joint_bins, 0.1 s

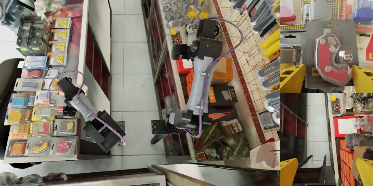R joints -14 76 97 -82 -7 -11, 275 -226 325, 49 0 -87, -1 -100 -1, 93. L joints 41 61 30 -37 -26 -45, 119 377 86, -2 56 -83, 100 3 0, 73. Camera -156 24 994, 35 -4 -94, -5 -100 3

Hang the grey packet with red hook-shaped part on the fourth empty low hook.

128 128 128 128 128 128 255 128 129 129 127 129 127 199
